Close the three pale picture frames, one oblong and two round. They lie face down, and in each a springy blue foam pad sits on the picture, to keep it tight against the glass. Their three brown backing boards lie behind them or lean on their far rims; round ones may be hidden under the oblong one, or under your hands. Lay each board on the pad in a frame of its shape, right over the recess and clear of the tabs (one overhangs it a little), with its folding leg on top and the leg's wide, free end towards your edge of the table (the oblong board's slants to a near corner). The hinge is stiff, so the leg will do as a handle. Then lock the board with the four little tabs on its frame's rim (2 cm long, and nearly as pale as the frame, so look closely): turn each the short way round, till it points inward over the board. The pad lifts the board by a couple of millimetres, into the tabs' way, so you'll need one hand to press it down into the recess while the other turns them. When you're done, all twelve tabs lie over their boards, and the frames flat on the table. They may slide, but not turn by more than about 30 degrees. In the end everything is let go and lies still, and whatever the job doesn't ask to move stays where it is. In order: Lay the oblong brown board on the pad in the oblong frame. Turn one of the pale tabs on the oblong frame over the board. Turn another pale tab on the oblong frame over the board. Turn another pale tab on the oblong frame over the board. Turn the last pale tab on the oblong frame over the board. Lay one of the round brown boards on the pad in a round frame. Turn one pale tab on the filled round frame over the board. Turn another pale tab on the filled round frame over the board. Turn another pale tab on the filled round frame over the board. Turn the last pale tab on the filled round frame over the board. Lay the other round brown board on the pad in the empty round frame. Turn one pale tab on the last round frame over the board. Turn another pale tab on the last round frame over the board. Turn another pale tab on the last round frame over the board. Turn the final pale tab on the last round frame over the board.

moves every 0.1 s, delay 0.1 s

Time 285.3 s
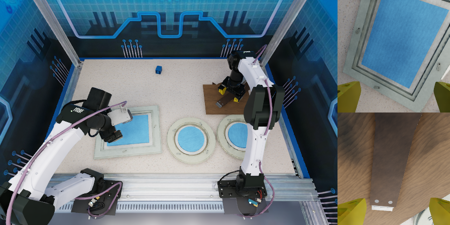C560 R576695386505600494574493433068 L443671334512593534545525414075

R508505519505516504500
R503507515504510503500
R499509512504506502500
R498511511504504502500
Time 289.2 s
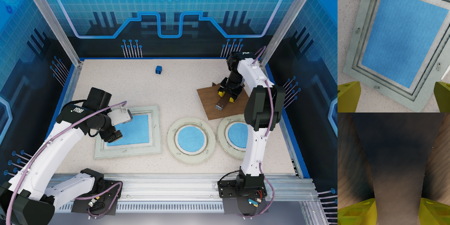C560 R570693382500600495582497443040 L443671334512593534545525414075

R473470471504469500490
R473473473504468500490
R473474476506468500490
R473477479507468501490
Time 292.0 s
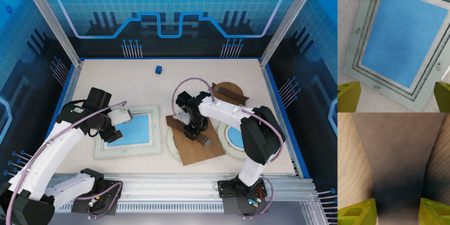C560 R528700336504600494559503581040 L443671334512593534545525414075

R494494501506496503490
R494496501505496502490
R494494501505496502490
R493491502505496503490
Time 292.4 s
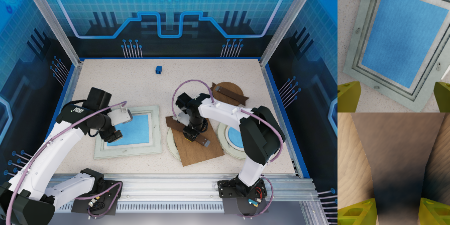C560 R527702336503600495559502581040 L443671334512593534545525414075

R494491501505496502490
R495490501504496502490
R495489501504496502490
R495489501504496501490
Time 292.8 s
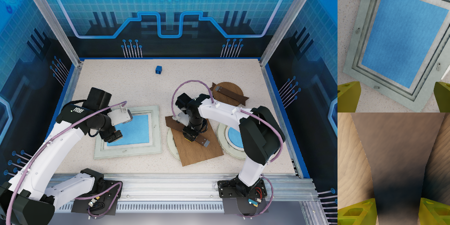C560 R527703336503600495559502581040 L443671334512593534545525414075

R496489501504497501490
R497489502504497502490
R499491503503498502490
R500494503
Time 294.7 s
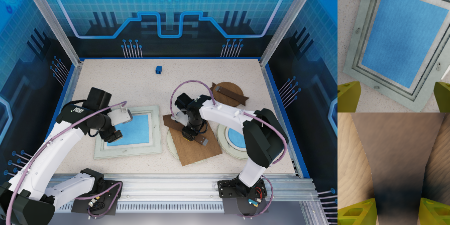C560 R525701337500600501555500583040 L443671334512593534545525414075

R503511497498501498490
R503511497498501498490
R503511497498501498490
R503510497498501498490
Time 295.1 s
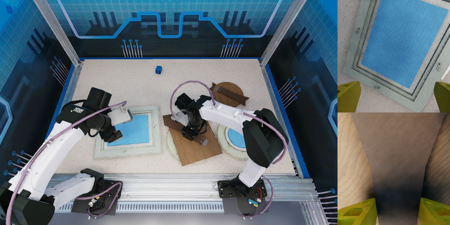C560 R525702337500600501555499583040 L443671334512593534545525414075

R502508498
R501504499
hold
hold
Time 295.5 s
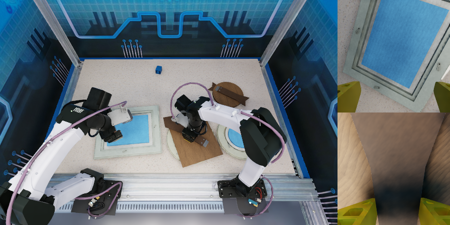C560 R526704337501600499555500583040 L443671334512593534545525414075

hold
R500500500500501500517
R500500500500501500517
R500500500499500500515
hold
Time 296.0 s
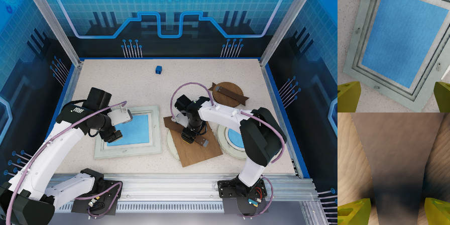C560 R526704337501600499556500583055 L443671334512593534545525414075

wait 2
R500485499
R500470499
R500464499
R506462487501498503500 L515503501498505503500
R514465472502496505500 L529507502497510505500
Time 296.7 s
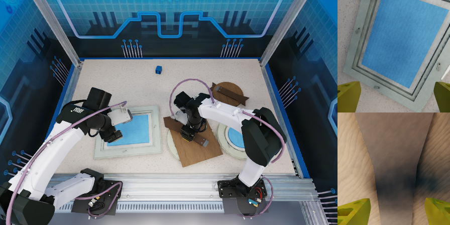C560 R525699338501600500556499583055 L443671334512593534544526414075

R518465463503494507500 L539510503496513507500
R518468456502493508500 L541507507498511506500
R516473454502491509500 L541503510500510505500
R516477452501490510500 L542502512501510505500
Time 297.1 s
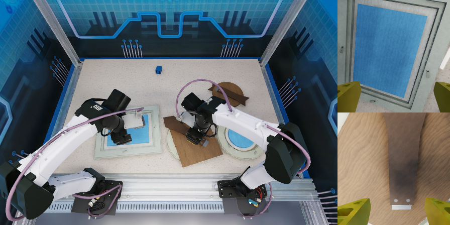C560 R530689330494600507554498584055 L455675332510596525527522406075

R516477452501490510500 L543503512500511505500
R515477452502490510500 L544505511500511505500
R515478452502490510500 L544505510499511505500
R517480451502490510500 L544506509499512504500
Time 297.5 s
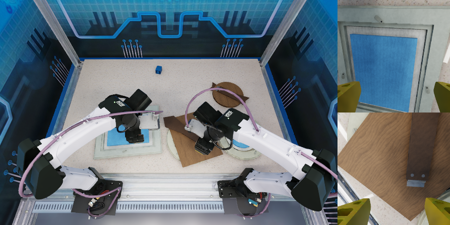C560 R534682318483598512548498588055 L468678333508597521511520403075

R518480452502491510500 L544507508498513504500
R518481452501491509500 L543508506498514505500
R513489465499494506500 L545509506497516505500
R509497478497497502500 L545510504496517506500
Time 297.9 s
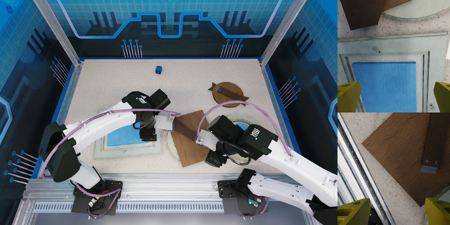C560 R539675306471594516539496592055 L482681335507598517497518402075

R506502488496499500500 L542510503495517506500
R503503491496499500500 L540512499494517506500
R502503492497499500500 L537513496493518508500
R501502492497499501500 L536514494492518508500
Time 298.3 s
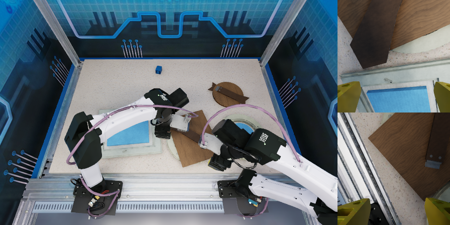C560 R540674303470594515538497592055 L500683339507599516480517404075

R501501493 L537515493491518508500
R500500495 L535516491490518508500
R500500497 L531516490490518508500
L519514488490514508500
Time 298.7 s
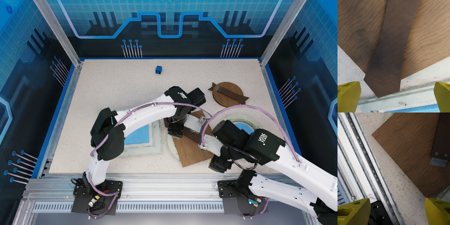C560 R540675301471595513538499593055 L513686341506599512466514407075

L513513487490512508500
L510512487491511508500
L511512488491510507500
L509514487491510507500
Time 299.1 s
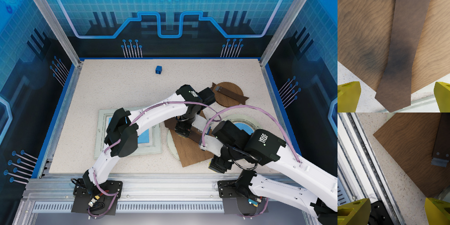C560 R540675301470595512538500593055 L521687342505599509455510411075

L505514486491509507500
L502513486492508507500
L501512487492507507500
L502512487492506507500
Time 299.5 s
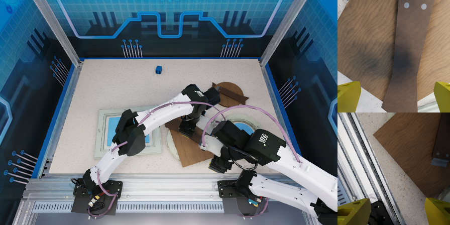C560 R540675301470595512538500593055 L525688342505600507450508414075

L502513487492506507500
L500514486492506507500
L497513486493505507500
L494512486493504507500
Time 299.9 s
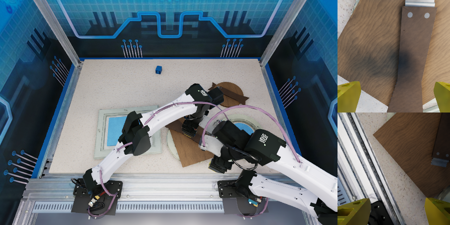C560 R540675301470595512538500593055 L528689342504600505447507416075

L493511487493503506500
L494511488494502506500
L495512488494502506500
L495512489494502506500
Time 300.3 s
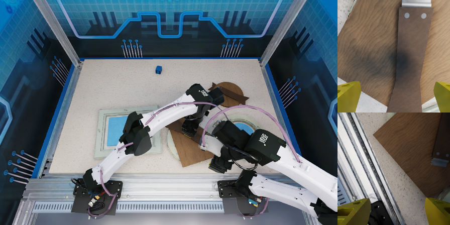C560 R540675301470595512538500593055 L527689341503600504446505416075

L495511490495502505500
L495507492496502504500
L497501495
L498501498
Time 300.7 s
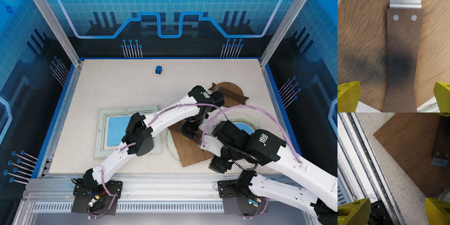C560 R540675301470595512538500593055 L526692339499600500445500417075

hold
hold
hold
hold
hold
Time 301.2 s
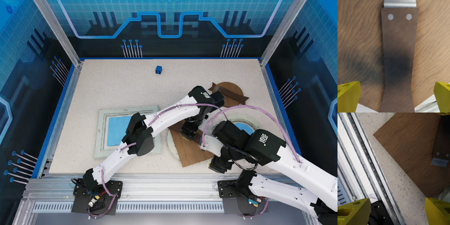C560 R540675301470595512538500593055 L526692338498600499444498417075

L501509498
L501517496500501499500
L502520495
L507511499503501495500
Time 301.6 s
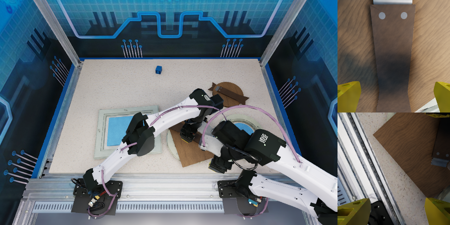C560 R540675301470595512538500593055 L524698336493600496444493417075

L512500504505501492500
L511495505505500491500
L510494505504500492500
L510497505504500493500
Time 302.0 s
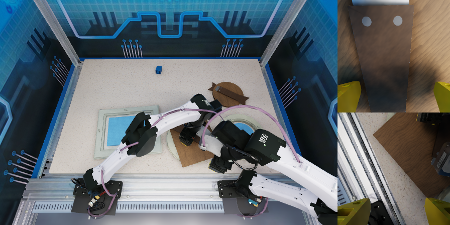C560 R540675301470595512538500593055 L524703335492600496444492418075

L509497505504500493500
L509499505504500494500
L509501505503500494500
L509503505503500494500
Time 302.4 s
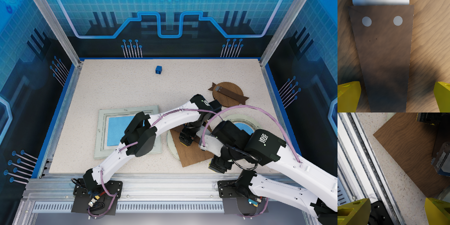C560 R540675301470595512538500593055 L524703335493600496444493418075

L508506505503500494500
L508506505503500494500
L509505505503500495500
L508505505503500495500
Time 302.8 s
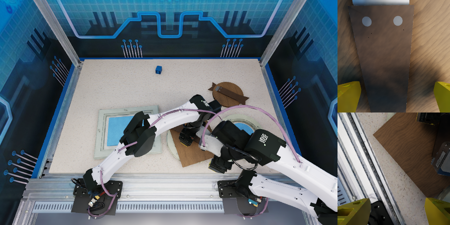C560 R540675301470595512538500593055 L524703335494600497443494418075

L508505505503500495500
L508505505503500495500
L508505505503500495500
L508505504503500495500
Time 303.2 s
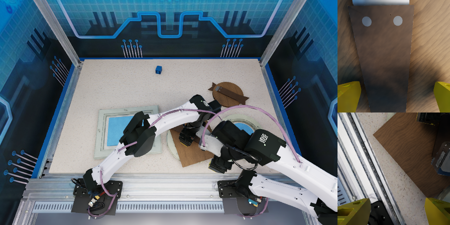C560 R540675301470595512538500593055 L524703335494600497443494418075

L508505504503500495500
R500500500500500500460 L508505504502500496460
R500500500500500500460 L508505505502500496460
R500500500500500500464 L506504503502500497460
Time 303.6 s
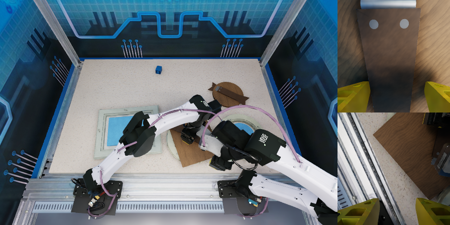C560 R540675301470595512538500593026 L525703336496600498443497418048

R500500500500500500484 L504504502501500498461
L502504501501500498462
L502504501501500499462
L503504501
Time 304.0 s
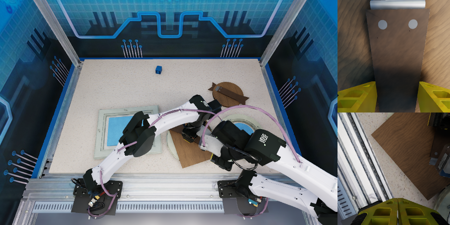C560 R540675301470595512538500593000 L525703336497600499443497418040

L503504501
L503491501
L502477501
L499466502501498499490
L493456502500496499490
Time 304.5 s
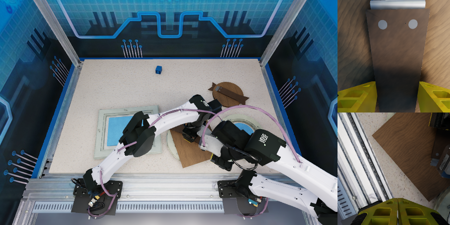C560 R540675301470595512538500593000 L527702337499600500443499418040

L474459500499489501490
L458463500498482502490
L460465499499483502490
L461458507502479498490
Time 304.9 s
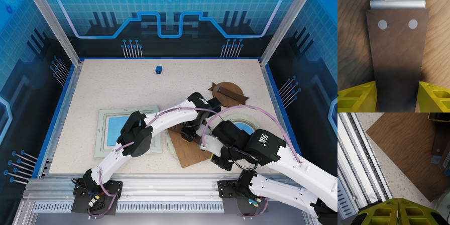C560 R540675301470595512538500593000 L520698335495600497449495414040

L461457510503476496490
L464464508503479497490
L463467510504477496490
L463470511504475495490
